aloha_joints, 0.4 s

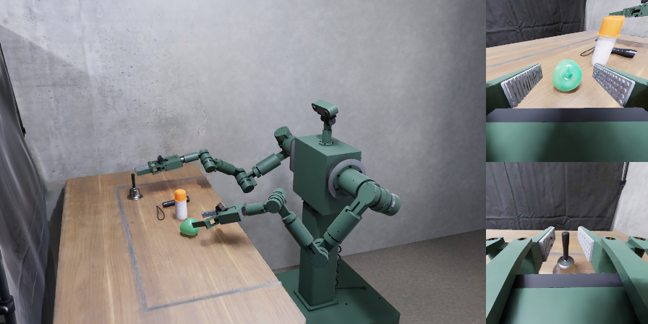R joints 149 -82 62 70 -4 -46 -148, 867 -404 132, 99 3 -14, 3 -100 0, 40. L joints -119 -104 120 -110 -9 72 2, 698 87 72, 72 -61 -34, -65 -76 0, 82. Torso joints 0. Base. Camera 1086 1633 906, -33 -88 -34, -93 36 0
[-2.079, -1.811, 2.092, -1.926, -0.160, 1.257, 0.033, 0.96, 2.605, -1.434, 1.078, 1.226, -0.071, -0.801, -2.591, 0.47, 0.000, 0.000, 0.000, 0.000]

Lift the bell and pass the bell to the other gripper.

[-2.079, -1.811, 2.092, -1.926, -0.160, 1.257, 0.033, 0.98, 2.621, -1.446, 1.071, 1.135, -0.082, -0.729, -2.581, 0.52, 0.000, 0.000, 0.000, 0.000]
